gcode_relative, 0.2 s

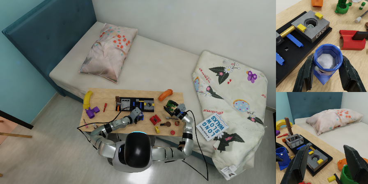R 333 -214 289, 67 75 0, 75 -67 0, 60. L 288 -31 167, 57 -66 -49, -76 -65 0, 38. Camera -105 -14 1226, 48 1 -87, 6 -100 2

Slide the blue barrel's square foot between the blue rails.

T2 G91 G1 X13.1 Y13.2 Z-3.4 A0.6 B-0.1 C3.2 S0.0
